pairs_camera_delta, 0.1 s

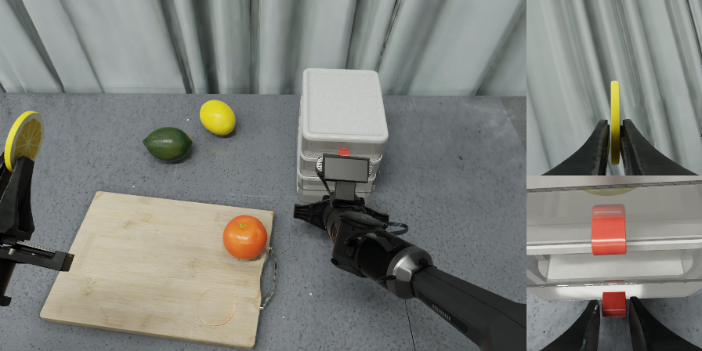R 125 52 754, 4 -14 99, 100 7 -3, 16. L -222 -7 396, 24 -94 25, 96 27 8, 5. Camera 653, 0 -62 -78

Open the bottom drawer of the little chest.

R: position x=-2 y=+24 z=-12 rotation rx=-0.7 ry=+0.0 rz=+0.0 grip=-1 | L: position x=+0 y=+0 z=+0 grip=-4
